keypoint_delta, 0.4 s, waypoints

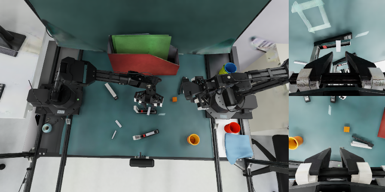R 244 772 233, -26 97 -2, -12 -1 99, 19. L 37 902 216, 5 94 -33, 97 -13 -23, 28. Camera 975, 1 95 30, 100 -1 0

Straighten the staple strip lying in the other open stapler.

R500500500499500504501500496 L505529502492501500501499498
